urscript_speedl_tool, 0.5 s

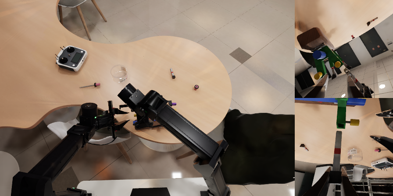R -37 663 338, -8 84 53, -99 -1 -13, 16. L -100 736 297, 82 44 37, -10 -53 85, 30. Camera 877, -1 88 48, 100 1 0

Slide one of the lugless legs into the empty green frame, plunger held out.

speedl(in_tool([0.000, -0.001, -0.001, 0.00, 0.00, 0.01]), a=5) # right
rq_move(254) # right
speedl(in_tool([-0.001, -0.002, 0.036, 0.00, 0.00, 0.00]), a=5) # left
rq_move(164) # left
